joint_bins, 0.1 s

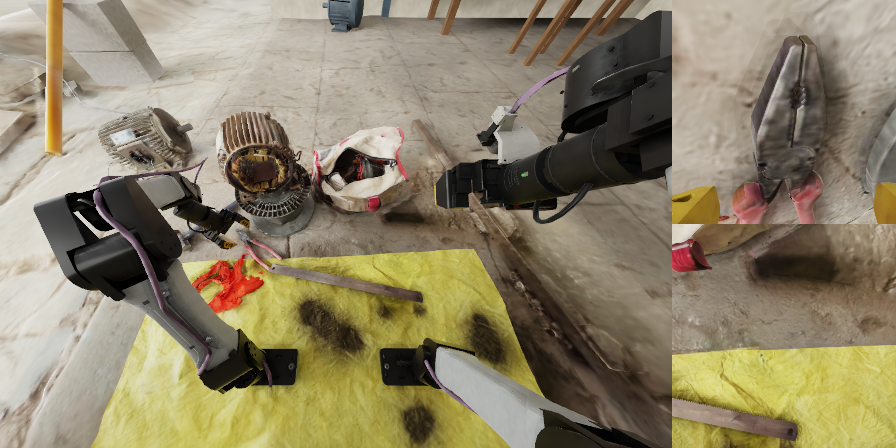R joints -12 76 96 -83 -7 -11, 273 -237 319, 46 3 -89, 2 -100 -2, 94. L joints 30 126 90 -62 21 -25, 357 332 21, 6 -38 -92, 82 -51 26, 61. Camera 53 7 582, 52 0 -85, 0 -100 0

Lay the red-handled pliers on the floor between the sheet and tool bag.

128 128 128 128 128 128 255 128 129 128 129 128 128 167
